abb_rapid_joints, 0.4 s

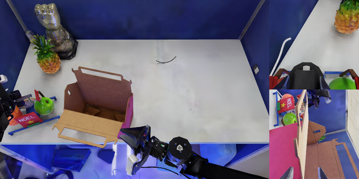R joints 51 70 24 45 -10 -75, 225 13 214, 48 87 -5, 28 -10 96, 29. L joints 17 80 58 -12 -1 -1, 408 431 182, 77 24 -60, 31 -95 0, 36. Camera 4 -4 846, 52 -4 -85, -7 -100 0
T_ROB_R: MoveAbsJ [51.4,70.0,24.1,44.6,-10.1,-74.5], vmax, fine, tool0;
T_ROB_R: g_MoveTo 28.7;
T_ROB_L: MoveAbsJ [16.8,80.1,58.0,-12.1,-0.9,-0.9], vmax, fine, tool0;
T_ROB_L: g_MoveTo 35.8;

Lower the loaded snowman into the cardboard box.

T_ROB_R: MoveAbsJ [43.9,59.7,31.1,18.6,-16.6,-64.6], vmax, fine, tool0;
T_ROB_R: g_MoveTo 30.4;
T_ROB_L: MoveAbsJ [17.1,81.4,58.2,-10.4,-0.3,-0.5], vmax, fine, tool0;
T_ROB_L: g_MoveTo 0.0;
